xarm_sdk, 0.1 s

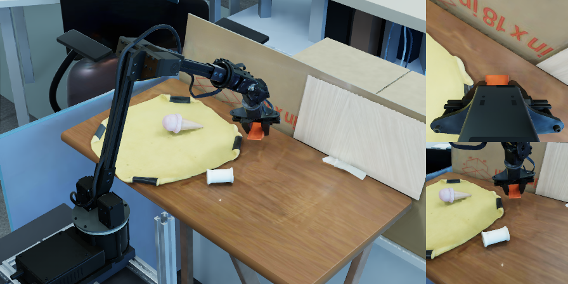R 411 4 40, 41 14 -90, 52 -85 10, 29. Camera -528 -784 861, 58 57 -57, 70 -71 0
arm.set_servo_cartesian([410.8, 4.5, 39.8, 173.6, -25.0, 34.0])
arm.set_gripper_position(435)

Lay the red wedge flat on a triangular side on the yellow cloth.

arm.set_servo_cartesian([394.1, 22.0, 58.3, 170.9, -17.7, 39.5])
arm.set_gripper_position(287)
